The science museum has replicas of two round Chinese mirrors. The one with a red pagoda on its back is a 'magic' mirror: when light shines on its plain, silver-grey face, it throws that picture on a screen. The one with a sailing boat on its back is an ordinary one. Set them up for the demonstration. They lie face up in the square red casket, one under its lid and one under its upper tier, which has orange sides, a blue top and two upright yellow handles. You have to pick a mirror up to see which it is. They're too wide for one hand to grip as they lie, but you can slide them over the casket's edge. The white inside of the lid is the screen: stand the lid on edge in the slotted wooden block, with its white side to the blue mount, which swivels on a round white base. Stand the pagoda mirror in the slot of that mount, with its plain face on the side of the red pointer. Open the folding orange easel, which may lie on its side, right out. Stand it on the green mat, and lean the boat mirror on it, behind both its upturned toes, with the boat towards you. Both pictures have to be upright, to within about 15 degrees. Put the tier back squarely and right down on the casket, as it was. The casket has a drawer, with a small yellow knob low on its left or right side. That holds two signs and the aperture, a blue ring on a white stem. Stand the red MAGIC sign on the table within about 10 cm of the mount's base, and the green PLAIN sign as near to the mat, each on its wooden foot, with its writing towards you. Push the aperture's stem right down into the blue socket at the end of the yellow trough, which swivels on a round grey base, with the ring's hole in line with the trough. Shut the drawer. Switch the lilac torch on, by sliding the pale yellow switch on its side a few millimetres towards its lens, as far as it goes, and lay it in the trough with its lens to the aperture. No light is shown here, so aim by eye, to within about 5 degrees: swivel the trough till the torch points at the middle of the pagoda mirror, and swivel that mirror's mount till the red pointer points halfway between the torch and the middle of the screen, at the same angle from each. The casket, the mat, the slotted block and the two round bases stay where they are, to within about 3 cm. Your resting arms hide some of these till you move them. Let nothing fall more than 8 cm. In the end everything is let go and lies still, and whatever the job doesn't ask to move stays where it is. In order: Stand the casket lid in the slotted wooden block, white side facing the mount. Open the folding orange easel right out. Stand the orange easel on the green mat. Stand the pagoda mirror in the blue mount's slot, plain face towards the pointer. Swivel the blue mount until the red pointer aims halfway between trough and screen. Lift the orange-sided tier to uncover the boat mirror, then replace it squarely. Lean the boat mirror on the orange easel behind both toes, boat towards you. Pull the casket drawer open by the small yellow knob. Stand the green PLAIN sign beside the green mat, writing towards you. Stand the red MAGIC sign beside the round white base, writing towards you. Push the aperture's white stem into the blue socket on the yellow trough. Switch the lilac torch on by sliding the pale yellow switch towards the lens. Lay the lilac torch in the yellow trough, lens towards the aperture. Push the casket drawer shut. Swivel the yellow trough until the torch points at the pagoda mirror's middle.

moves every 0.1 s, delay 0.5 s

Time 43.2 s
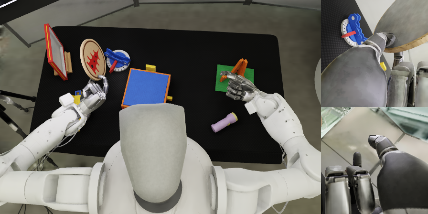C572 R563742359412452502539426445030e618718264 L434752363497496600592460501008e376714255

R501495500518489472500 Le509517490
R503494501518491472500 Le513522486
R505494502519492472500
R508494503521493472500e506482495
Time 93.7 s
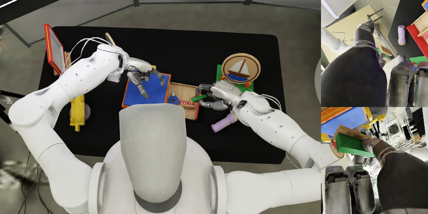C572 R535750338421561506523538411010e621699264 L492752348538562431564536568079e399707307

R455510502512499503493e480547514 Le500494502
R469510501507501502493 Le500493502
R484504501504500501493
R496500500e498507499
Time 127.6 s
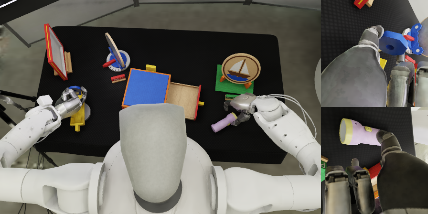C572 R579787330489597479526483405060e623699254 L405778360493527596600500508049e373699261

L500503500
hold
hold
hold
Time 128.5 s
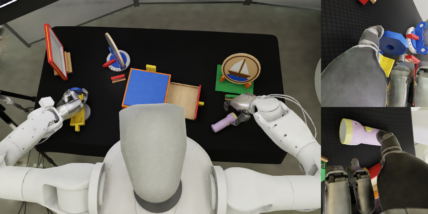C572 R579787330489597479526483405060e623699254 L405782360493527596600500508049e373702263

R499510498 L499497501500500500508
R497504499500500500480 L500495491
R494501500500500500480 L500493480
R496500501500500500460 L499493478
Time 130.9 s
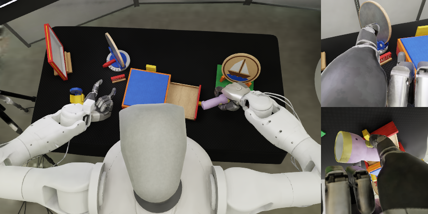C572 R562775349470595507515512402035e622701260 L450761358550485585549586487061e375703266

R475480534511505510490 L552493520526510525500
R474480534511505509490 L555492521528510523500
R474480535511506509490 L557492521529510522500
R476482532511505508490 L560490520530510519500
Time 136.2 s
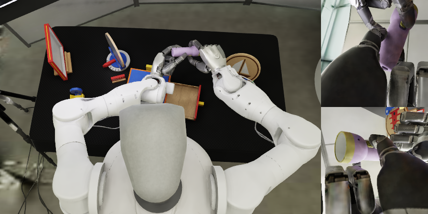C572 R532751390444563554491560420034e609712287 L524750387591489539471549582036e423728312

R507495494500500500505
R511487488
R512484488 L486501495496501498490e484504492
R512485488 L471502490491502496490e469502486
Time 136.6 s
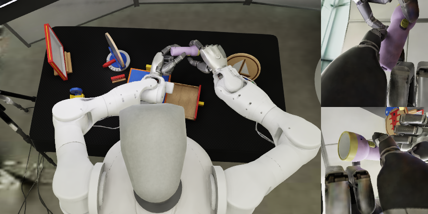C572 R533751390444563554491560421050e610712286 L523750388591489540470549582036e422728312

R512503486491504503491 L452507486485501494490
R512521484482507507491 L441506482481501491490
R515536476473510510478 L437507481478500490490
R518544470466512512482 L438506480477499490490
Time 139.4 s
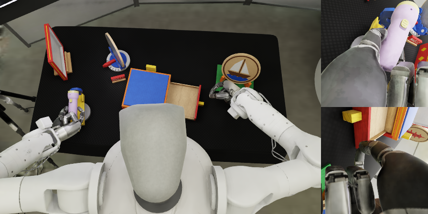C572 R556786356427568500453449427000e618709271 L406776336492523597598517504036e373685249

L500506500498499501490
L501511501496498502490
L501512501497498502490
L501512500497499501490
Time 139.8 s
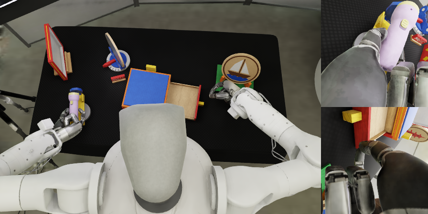C572 R556786356427568500453449427000e618709271 L406778336493523597599516504036e372687251

L501510500
L500509499
L498508498
L500500500500500500490
L500500500
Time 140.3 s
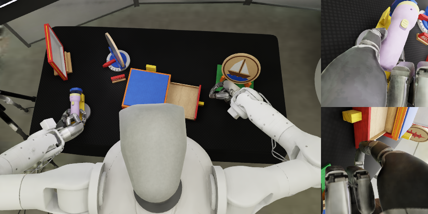C572 R556786356427568500453449427000e618709271 L407783337490527596598519505035e372689252

hold
hold
hold
hold
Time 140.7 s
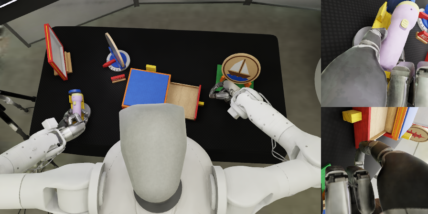C572 R556786356427568500453449427000e618709271 L408782337491527596598517505035e372690253

L498500499497498496490
L497500499494496492490
L497499499493496492490
L497500499494496492490
L499502499497498496490
L500504500
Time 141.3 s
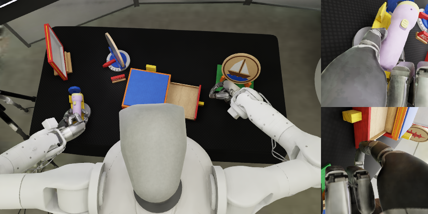C572 R556786356427568500453449427000e618709271 L408783337490529595599515506035e372690253

L501503500
hold
hold
hold
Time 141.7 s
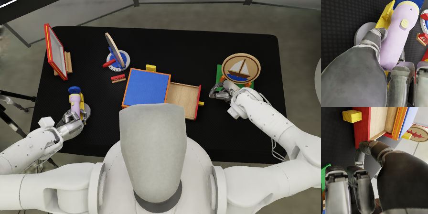C572 R556786356427568500453449427000e618709271 L407783336488537592599505510035e372689252

hold
R495507501 L500500500500500499514
R489514503500499501500 L500500500500500500506
R483520504500498502500 L500499500500500500509
R479524505500498502500 L499498501500500500506
R475515505 L499498501500500500509
R474504505 L499498501500500500507
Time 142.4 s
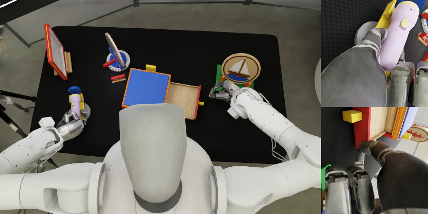C572 R555788357427568500453449428000e618710272 L407784336489537592599505510035e372689253

R467500507501500502500 L501495488497501502500
R459500509501500503500 L503491474494502503500
R457500509501499503500 L502493471493502504500
R457500509501499504500 L501495471493502505500
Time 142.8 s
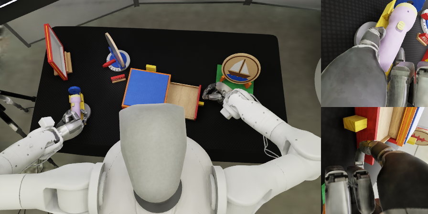C572 R546796359425566498456448427000e614715278 L407783337489537592599505510044e372688252

R457500509501500504500 L501500472491502506500e504486482
R457501509501500503500e478506524 L501504473490503507500e504490484
R468500506e483500520 L500507484494503505495
R479498504 L499512492496501503495
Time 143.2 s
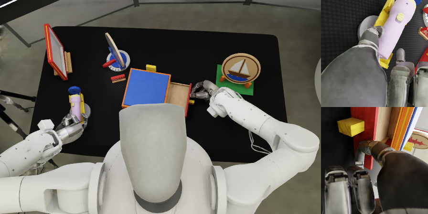C572 R531796362423564498458447426000e608719285 L408780328489543590599509507047e373683247

R487500503 L500515498497501502495
R489500502 L500517503498501501500
R494500501 L500510502
R498499501 L501502500
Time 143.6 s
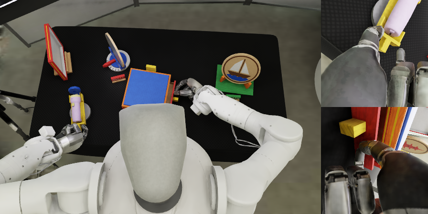C572 R514796365420561499460446426000e600723293 L409782318489553584598518501047e374679243

hold
hold
hold
hold
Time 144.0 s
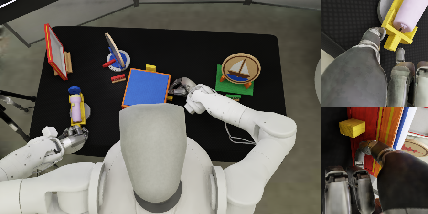C572 R510796366421561499460446426000e597723295 L409788318489555583598520500041e373681245

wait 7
R507496498 L495501501
R515492496 L491502501499499501500
R530482491505496496500 L489501500
R541472485510491491500 L486500499
R535479481512490490500 L484500499
R524488477512491490500 L484500500
R512495486506495494500e510485491 L484500501500501500500
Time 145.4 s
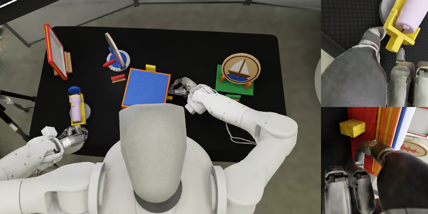C572 R513795365421561499460446426000e601721293 L407788318488556582598521500041e373681245

R504498498e502491501 L484500501
R500498501 L486500502
L487500503
L490500503500501500500
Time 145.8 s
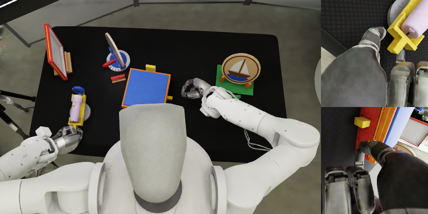C572 R526786356430571499466465413000e610713286 L401788318488556582598521501041e374681245

L492500503
L496500502e500504496
Le500504495
hold
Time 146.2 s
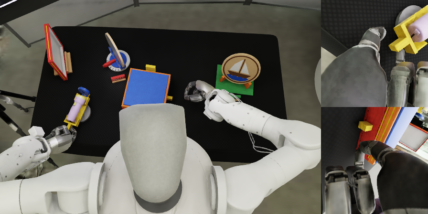C572 R527786356431572499466466412000e612710284 L394788319488556582598521500041e374681244

hold
hold
R515491497501499497514 L501500496
R529482493502498494513 L502499494
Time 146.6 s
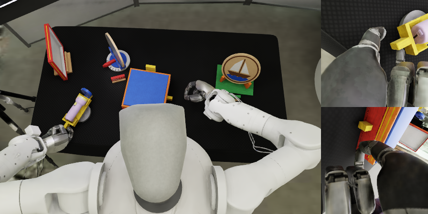C572 R527786356431572499466466412000e612710284 L392788319489556582598521499041e374681244

R547472489503498491532 L497491490
R559464485504497489525 L492484486
R564462485505497487529 L493478489500500500509
R563462485505497487520 L496475493500500499509
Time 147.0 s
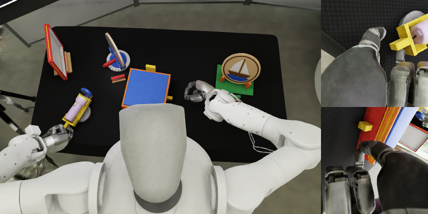C572 R530784355432573499467467411002e614708280 L392788319489556582598521499041e374681243

R550469489503497491509 L497479497501500500510
R536478492502498493500 L499484499501500500507e505496483
R518489496501499496500 L500492499e503501488
R504498499 L499497501
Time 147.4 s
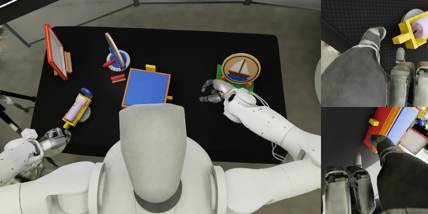C572 R553770350445583500467478408043e621700264 L390782314489556582598521499043e376676238

hold
hold
L506498503504507504500
L512495505508513508500
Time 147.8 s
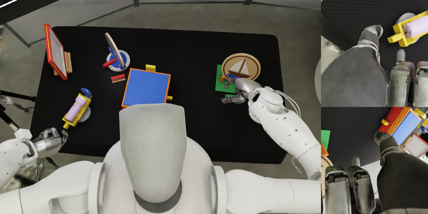C572 R569760346454589502468485406052e623697250 L390775313489556582598521499052e378673233

L519492509514519511500
L522490512518524514500
L522490513520524514495
L520490513521523514495
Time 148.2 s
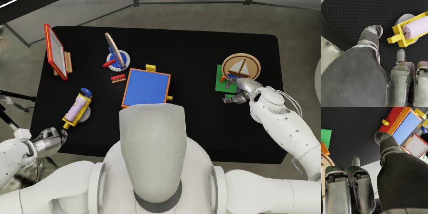C572 R569760346454589502468485406052e623697249 L391775314491553584597524495052e378673232

L519491512522523515500
L518491513523522515500
L516492514523521514496
L515492514524521514495
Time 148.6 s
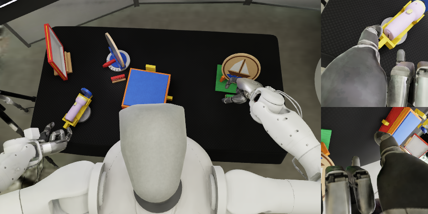C572 R569760346454589501468485406052e623697249 L399771318512531594584547473051e378674233

L514493514524521514500
L513493514524521514500
L512493515524521515500
L511494515523521515500
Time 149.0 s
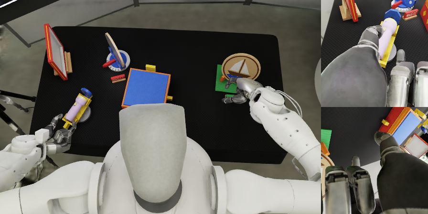C572 R569760346454589501468485406052e623697249 L406767324541505591559575470047e376677236

L511495515522522516494
L510496516522522516494
L509496516520523516500
L509497516519523518500
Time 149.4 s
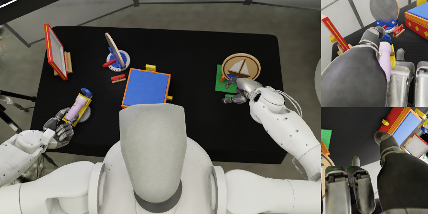C572 R569760346454589501468485406052e623697249 L411764330569488571531594486044e374682242

L508498518518523519495
L508499518517524519495
L508501517515524520500
L508501517513524521500
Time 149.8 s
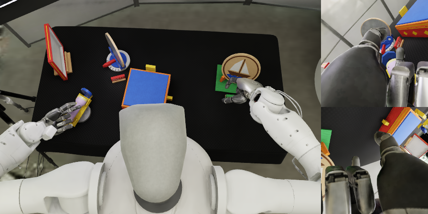C572 R569760346454589501468485406052e623697249 L415763336592491539505599512037e373688248

L507502518511524523500
L507503518510524524500
L507505518508523524500
L506506518506523525500
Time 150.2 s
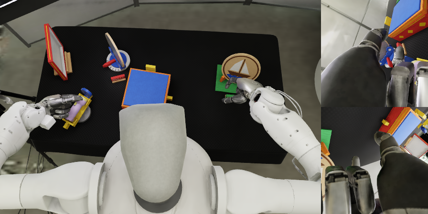C572 R569760346454589501468485406052e623697249 L418763344599516504484591539032e372693256

L506507517504523526500
L507509516503522527500
L505513511501512516500
L504516506500504505500
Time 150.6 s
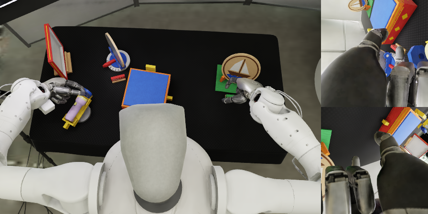C572 R569760346454589501468485406052e623697249 L420765352582552475471575559032e374698267

L501519501
L501520500
L500511500
L501502500
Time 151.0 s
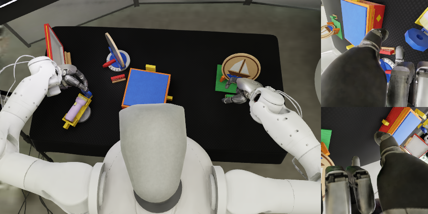C572 R569760346454589501468485406052e623697249 L422769358550576458466562571032e377701278

hold
hold
L498499499
L495498497
